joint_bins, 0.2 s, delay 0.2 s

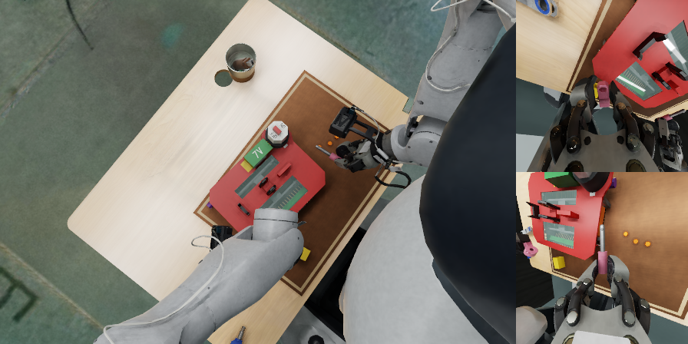R joints -15 -47 -67 -111 39 11 -50, 194 -179 92, 48 38 -79, 6 -91 -40, 15. L joints 15 -72 36 -100 -110 35 45, 223 76 101, 5 1 -100, 54 -84 1, 20. Camera 224 105 1109, 10 -14 -98, -80 -60 0

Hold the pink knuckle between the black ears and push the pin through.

116 121 139 132 130 118 120 0 131 126 120 129 113 117 145 0
